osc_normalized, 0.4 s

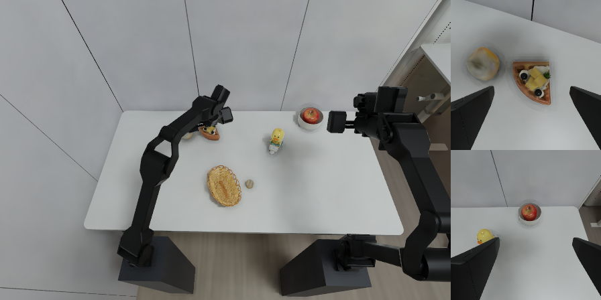R 368 -330 326, 76 2 -64, 0 -100 -2, 82. L 517 141 120, 48 16 -86, 34 -94 1, 86. Camera -136 36 908, 55 3 -83, 2 -100 -2

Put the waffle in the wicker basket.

[-0.060, -0.009, 0.060, 0.000, 0.000, 0.000, -0.92, 0.030, -0.020, -0.066, 0.003, 0.019, 0.012, -1.00]
